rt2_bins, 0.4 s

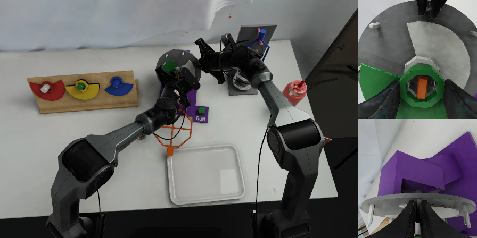R 521 -81 185, 48 52 -70, -48 -51 -71, 5. L 478 -5 160, 84 -13 -52, -49 -59 -64, 42. Camera -5 -8 871, 42 0 -91, -2 -100 -1

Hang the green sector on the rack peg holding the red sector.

0 128 128 128 128 128 128 255 124 129 131 128 128 128 177
